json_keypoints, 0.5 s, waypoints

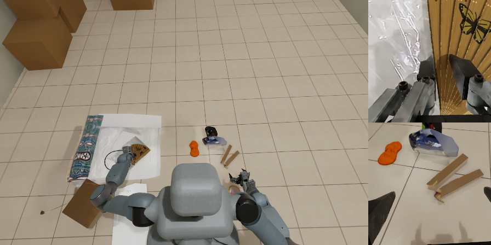R 296 -325 222, 79 23 -57, 28 -96 -1, 101. L 520 486 59, 49 8 -87, 15 -99 -1, 19. Camera -99 22 1609, 51 1 -86, -3 -100 -3
{"right": {"points": [202.0, -352.6, 290.7, 279.6, -266.7, 222.2, 313.1, -383.4, 221.5]}, "left": {"points": [461.1, 476.7, 163.4, 522.9, 467.0, 59.1, 516.8, 505.8, 59.3]}}

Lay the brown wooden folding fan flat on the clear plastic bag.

{"left": {"points": [468.6, 498.4, 143.4, 530.2, 490.3, 39.2, 524.4, 525.5, 39.1]}}
